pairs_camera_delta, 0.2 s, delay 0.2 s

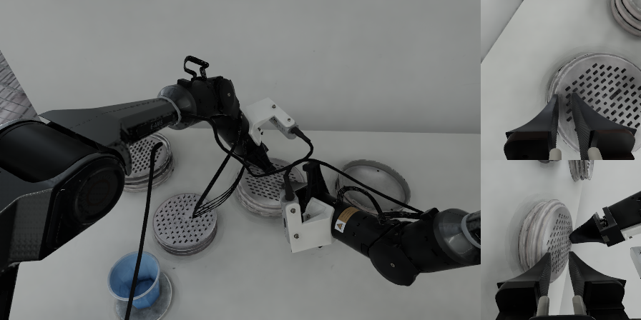R 97 62 547, -51 -26 82, -20 -89 -40, 25. L 36 -1 618, 39 44 81, 53 62 -58, 16. Camera 496, 3 -70 -71

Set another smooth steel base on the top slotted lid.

R: position x=+7 y=-27 z=-38 rotation rx=-2.7 ry=-2.0 rz=+5.3 grip=+1 | L: position x=-9 y=-42 z=-40 rotation rx=+3.5 ry=+0.9 rz=+1.4 grip=+1
